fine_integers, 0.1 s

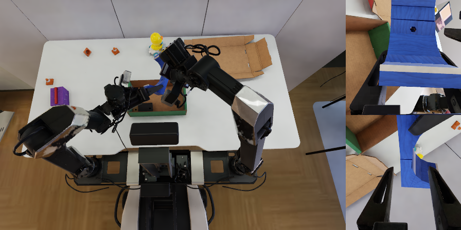R 305 -28 203, 43 35 -83, 25 84 49, 43. L 283 21 147, 54 -81 -23, -26 -43 86, 55. Camera -48 -36 820, 31 0 -95, -1 -100 0
30474,-2784,20252,4984,26429,6281,4267,28348,2132,14665,18710,1083,7540,5505

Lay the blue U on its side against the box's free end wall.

31071,-2559,18755,4922,26221,6443,4196,28351,2131,14687,18691,1074,7555,1332
